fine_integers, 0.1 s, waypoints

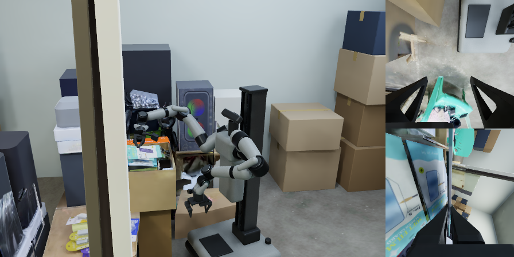R 568 -128 341, 37 82 -43, 0 47 88, 5. L 338 174 27, -1 -2 -100, -100 1 1, 90. Base. Camera 1023 1587 1088, -39 -85 -34, -91 42 0
56771,-12818,34106,2756,23995,14448,526,33813,17447,2653,21916,-22217,15,8957,0,0,0

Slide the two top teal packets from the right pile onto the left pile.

57087,-12311,32459,2727,23961,14461,0,33773,17440,2642,21919,-22252,80,8931,0,0,0
